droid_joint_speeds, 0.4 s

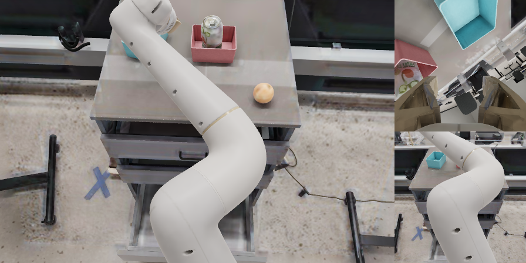R joints 37 38 2 37 -38 69 -94, 879 79 1025, 76 -9 -64, 49 72 49, 63. Camera 144 -20 1627, 51 1 -86, 2 -100 0

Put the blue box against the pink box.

[0.11, 0.14, -0.06, 0.04, -0.13, 0.01, -0.89, 0.64]
